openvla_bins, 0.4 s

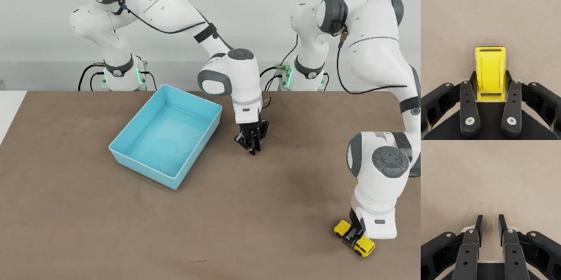R 149 32 1063, 21 77 60, -78 50 -38, 23. L 407 277 886, 12 69 71, -77 52 -38, 47. Camera 893, 1 -59 -80

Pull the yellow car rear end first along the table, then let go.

128 128 128 128 128 128 65 129 125 125 128 129 127 252
